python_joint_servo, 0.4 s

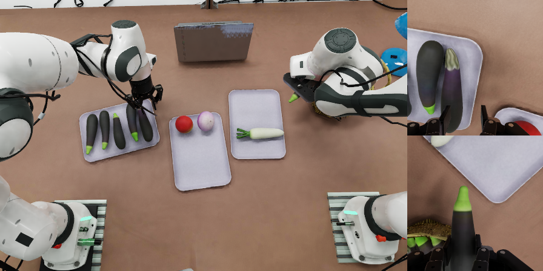R joints 13 -1 13 -144 -23 149 -87, 454 -334 152, 19 -12 -97, 72 69 6, 34. L joints -28 19 -1 -123 -13 126 -45, 410 252 82, -31 -2 -95, 38 -92 -11, 45. Camera -28 45 1025, 32 0 -95, -2 -100 0
right.servo_j([0.221, -0.016, 0.230, -2.510, -0.410, 2.597, -1.525])
right.gripper.move(0.034)
left.servo_j([-0.480, 0.333, -0.020, -2.155, -0.220, 2.192, -0.781])
left.gripper.move(0.045)

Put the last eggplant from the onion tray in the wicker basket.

right.servo_j([0.163, -0.093, 0.145, -2.607, -0.410, 2.680, -1.781])
right.gripper.move(0.000)
left.servo_j([-0.466, 0.277, -0.009, -2.174, -0.162, 2.127, -0.710])
